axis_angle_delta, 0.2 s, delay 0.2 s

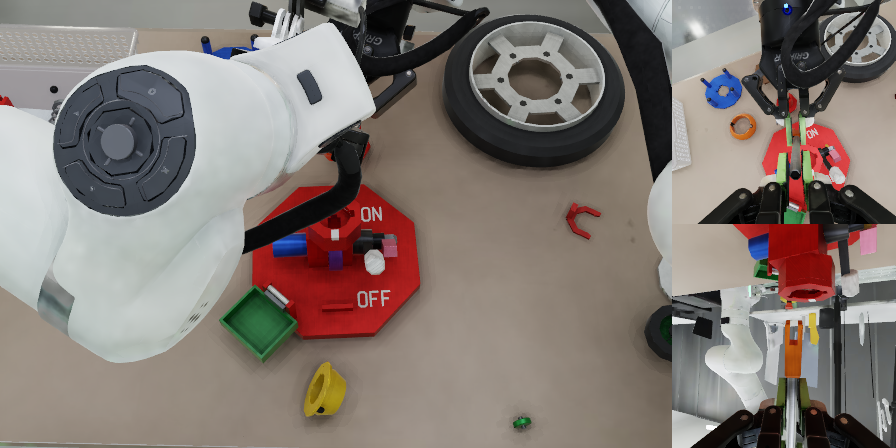R 429 12 220, -86 30 -42, -33 -94 0, 10. L 388 27 298, 59 -20 -78, -33 -94 -1, 11. Camera -13 -8 861, 47 2 -88, 2 -100 -1

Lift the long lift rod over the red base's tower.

right position: -0.1 0.0 0.0; rotation: 0.40 0.36 0.85 0.1; gripper: 2.1
left position: 0.0 -0.1 0.0; gripper: 0.0
